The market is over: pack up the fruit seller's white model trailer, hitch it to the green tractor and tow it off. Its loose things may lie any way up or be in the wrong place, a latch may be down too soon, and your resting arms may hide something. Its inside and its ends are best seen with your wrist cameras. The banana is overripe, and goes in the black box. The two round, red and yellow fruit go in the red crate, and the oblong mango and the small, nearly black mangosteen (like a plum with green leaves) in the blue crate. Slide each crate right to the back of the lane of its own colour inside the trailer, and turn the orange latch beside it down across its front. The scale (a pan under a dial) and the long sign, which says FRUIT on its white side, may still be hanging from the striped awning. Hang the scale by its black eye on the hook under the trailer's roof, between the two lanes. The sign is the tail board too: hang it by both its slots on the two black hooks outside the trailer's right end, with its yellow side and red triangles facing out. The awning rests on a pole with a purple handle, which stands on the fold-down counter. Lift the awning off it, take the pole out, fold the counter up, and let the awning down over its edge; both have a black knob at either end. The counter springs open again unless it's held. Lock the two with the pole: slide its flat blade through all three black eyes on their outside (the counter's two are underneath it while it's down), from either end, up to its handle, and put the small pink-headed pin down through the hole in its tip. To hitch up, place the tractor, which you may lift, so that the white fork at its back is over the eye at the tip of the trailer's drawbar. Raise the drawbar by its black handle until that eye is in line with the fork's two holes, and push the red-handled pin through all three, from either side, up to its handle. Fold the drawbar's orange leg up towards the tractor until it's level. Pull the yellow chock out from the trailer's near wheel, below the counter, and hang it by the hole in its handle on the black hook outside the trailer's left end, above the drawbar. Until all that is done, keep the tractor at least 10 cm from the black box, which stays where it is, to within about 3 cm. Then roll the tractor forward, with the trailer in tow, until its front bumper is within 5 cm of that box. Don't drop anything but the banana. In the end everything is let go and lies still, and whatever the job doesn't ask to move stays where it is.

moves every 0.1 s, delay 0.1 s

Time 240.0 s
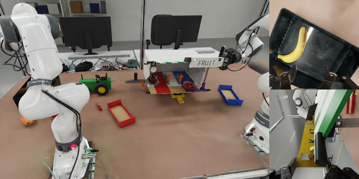C533 R634591468419497442497600499062e687514423 L320637512499600501561501421059e392534422

R506510466503501498490
R507513465503500498490
R507514473503500498490
R507515481504499498490
R508516488504499497490
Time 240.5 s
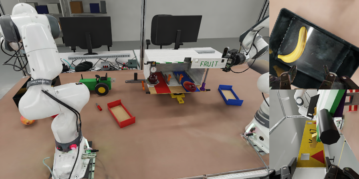C533 R634589460418495444496600497062e687512416 L320637512499600501561501421059e392534422

R508516492505498497490
R508517493505498497490
R508517493505498497490
R508517493505498497490
R508517493505498497490
R507517493505498497490
R506514495504499497490
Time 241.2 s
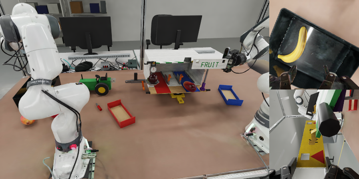C533 R635591458418497443497600499062e687512415 L320637512499600501561501421059e392534422

R503510496
R502508497
R502508497
R502507497
R502507497
R502507497
R502507497
R502507497
R501505497
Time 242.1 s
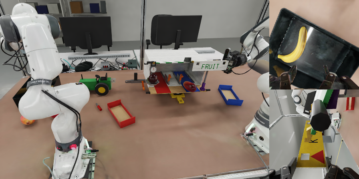C533 R636592458418499443498600501062e687512415 L320637512499600501561501421059e392534422

R501503498
R500502499
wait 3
R501487499498499499490
R502474499495499498490
R504454499492499497490
R506437501490500496490
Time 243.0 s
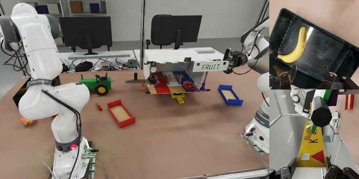C533 R636590457419499442500600499062e686512411 L320637512499600501561501421059e392534422

R509433507490502496490
R510435513491504497490
R515445521492508500490
R519453528493512503490
R525468535493516505490
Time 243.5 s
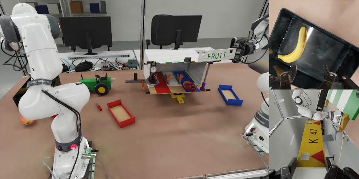C533 R642571459416500446505600493062e686512401 L320637512499600501561501421059e392534422

R530478540493519507490
R538492548494523507490
R545502556494526507490
R549516565495530507490
R551526571495532507490
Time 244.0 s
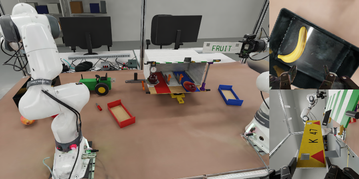C533 R656570472404497472500600492062e688512401 L320637512499600501561501421059e392534422

R549536574497533506490
R547543574499534505490
R540551572500535504490
R535556570501536502490
R524562564502536501490
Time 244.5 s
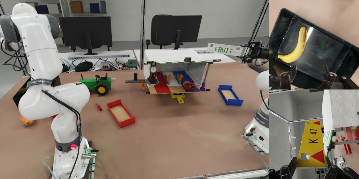C533 R674585496401497517496600494062e692512408 L320637512499600501561501421059e392534422

R516565559503536501490
R503564550503533500490
R493563543502530500490
R478563537501527500490
R467562533501525499490
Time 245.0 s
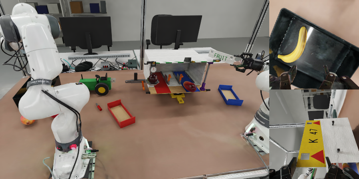C533 R676607512418497557498600502062e694513415 L320637512499600501561501421059e392534422

R459561528500523499490
R455560523499521499490
R457556519498518499490
R460552516497516499490
R467543514497512499490
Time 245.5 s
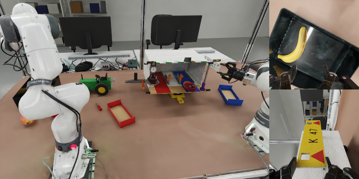C533 R660625519435498576501600504062e691515425 L320637512499600501561501421059e392534422

R472535512498509500490
R476525510499506501490
R477517509500504501490
R476511508500503502490
R475507507500503502490
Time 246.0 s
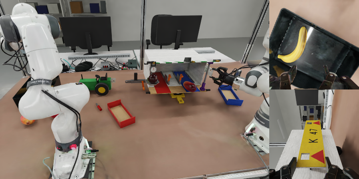C533 R650633520440500580503600501062e688517433 L320637512499600501561501421059e392534422

R474506506500502502490
R473506504
R481507504
R489507505
R495508506500503501490
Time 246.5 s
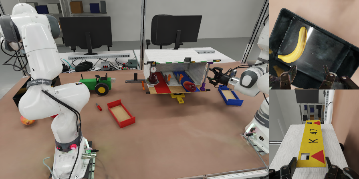C533 R642633520440500580502600502062e685517433 L320637512499600501561501421059e392534422

R497507506500503501490
R497508506500503501490
R497507506499503502490
R497507506499503502490
R496507506499503502490
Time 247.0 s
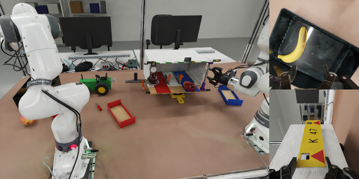C533 R643633520440500580503600502062e685517433 L320637512499600501561501421059e392534422

R496507506
R496507506
R496507505
R496507505
R496507506
R496507506
R496507506
R496507506
R496507506
R496506505
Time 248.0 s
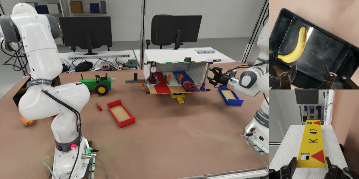C533 R642633520441500581502600501062e685517434 L320637512499600501561501421059e392534422

R497505505
R499503505
R500501505
R500499505
R500499505
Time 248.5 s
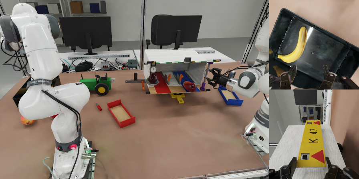C533 R642635520442500581501600501062e684518436 L320637512499600501561501421059e392534422

R500499505
R500499504
R500499504
R500499504
R500499504
R500499504
R500499504
R500500503
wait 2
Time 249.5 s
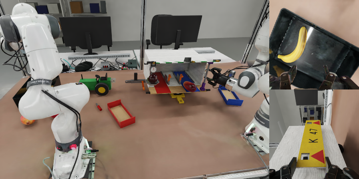C533 R642634521442499581501600501062e684518436 L320637512499600501561501421059e392534422

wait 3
R496500500
R492500499
R489500498
R487500497501499499490
R487500497
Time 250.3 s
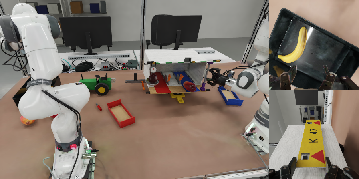C533 R639634521442499581501600502062e683518437 L320637512499600501561501421059e392534422

R488499498
R492499499
R496499499
hold
hold
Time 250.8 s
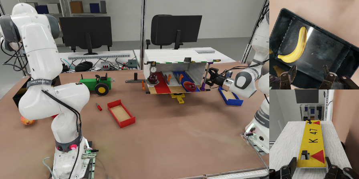C533 R636634521442499581502600502062e682519437 L320637512499600501561501421059e392534422

hold
R501502500
R501505500
R501507500
R501509500
R501507501
R501505501
R502503502
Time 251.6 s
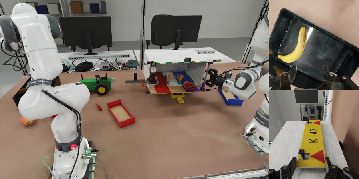C533 R636637520442499581502600502062e682519439 L320637512499600501561501421059e392534422

R502501501
R502500501
R502500500
R502500500500501500518
R502500500500501500518
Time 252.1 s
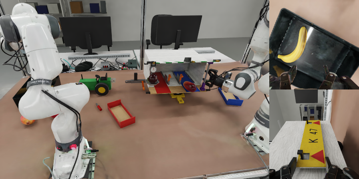C533 R636637521442499581502600502062e682520440 L320637512499600501561501421059e392534422

R502500500500501500518
R501500499500500501513
hold
hold
hold
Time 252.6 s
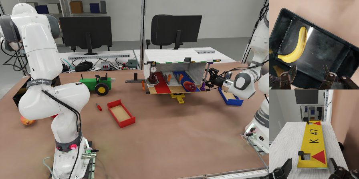C533 R636636521442499582502600503080e682520440 L320637512499600501561501421059e392534422

hold
hold
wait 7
R508499491
R515499483
R527496482
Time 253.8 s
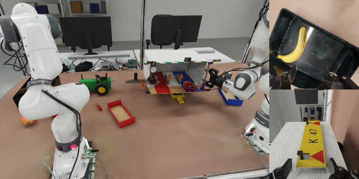C533 R637637520442499582501600502080e683520440 L320637512499600501561501421059e392534422

R536492484
R546485491
R552479495
R544477497498498501500
R534478497495496503500
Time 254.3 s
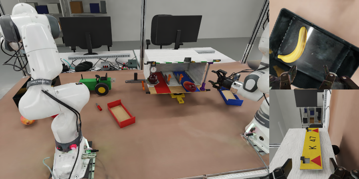C533 R653637517442499582501600502080e689519438 L320637512499600501561501421059e392534422

R517484496487492506500
R505490497481488509500
R499493499474485511500
R498495500469484511500
R500497500465486509500
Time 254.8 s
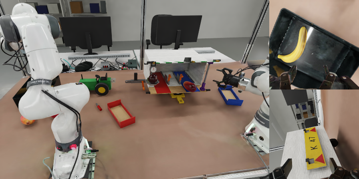C533 R656636515430508571487596477080e691516430 L320637512499600501561501421059e392534422

R502498500463487508500
R502498497461490505500
R500499495461492503500
R496499491460496499500
R491499488459498496500
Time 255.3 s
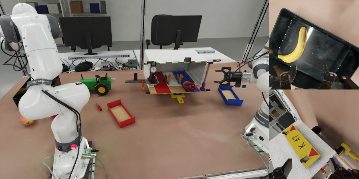C533 R656639513419530550483570431080e689514423 L320637512499600501561501421059e392534422

R487498484460502493500
R487497482461505490500
R487496479463510487500
R489496477465515485500
R489495473470521484500
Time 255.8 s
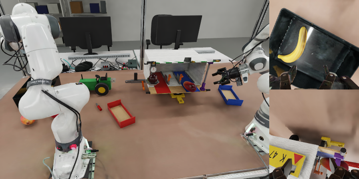C533 R649642506424558529482524405080e684512411 L320637512499600501561501421059e392534422

R489494470474525482500
R489493467480527483500
R489491468485529483500
R489489469492531485500
R489488470496534487500
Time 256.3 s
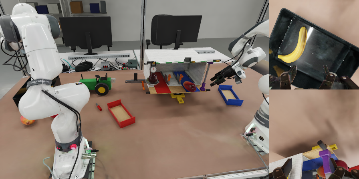C533 R641645494446580526454498411080e679513393 L320637512499600501561501421059e392534422

R489486475501532491500
R489485479505529494500
R493484487507523497500
R495485493507518499500
R494485496508516500500
